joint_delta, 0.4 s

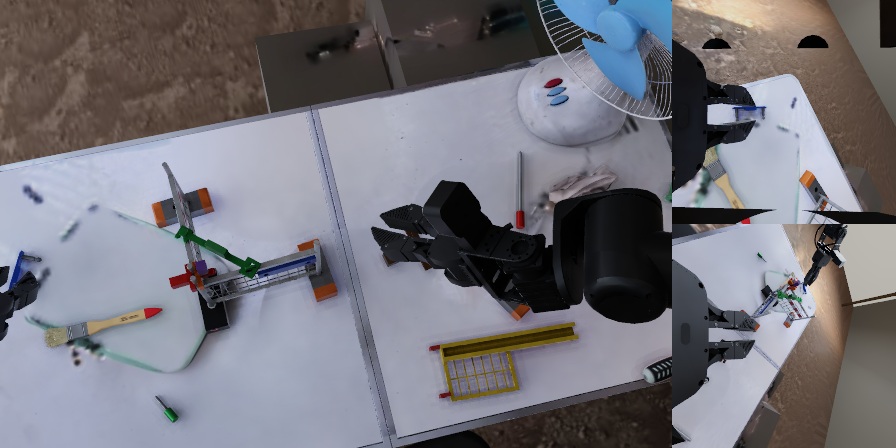R joints -37 -78 55 -137 -84 31 -24, 425 -149 206, 58 43 -69, 60 -80 0, 18. L joints -26 45 -22 -81 11 47 -32, 584 399 53, 56 -11 -82, -49 -84 -22, 28. Camera 150 21 1112, 32 -11 -94, -33 -94 0

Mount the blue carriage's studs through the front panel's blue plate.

R500500500500500500500501 L458489492543502528481501
